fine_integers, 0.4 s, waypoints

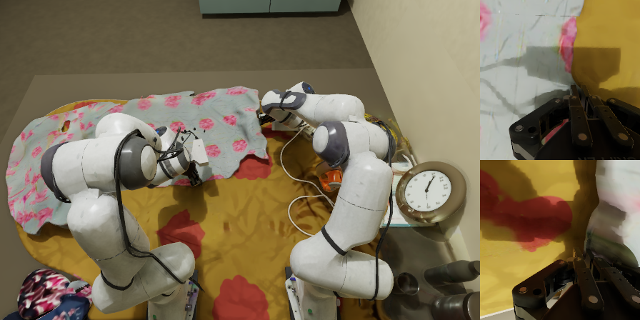R 720 -121 50, 23 44 -87, -25 89 39, 9. L 423 172 19, -10 -30 -95, -95 -25 17, 9. Camera -102 13 1099, 50 -2 -86, -3 -100 0
72022,-12072,4972,-2857,27770,6259,928,42306,17233,1927,22652,-17077,1509,913

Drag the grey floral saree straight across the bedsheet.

64711,-11457,3378,-2059,27831,6690,47,37011,20616,3629,22010,-17936,1407,0
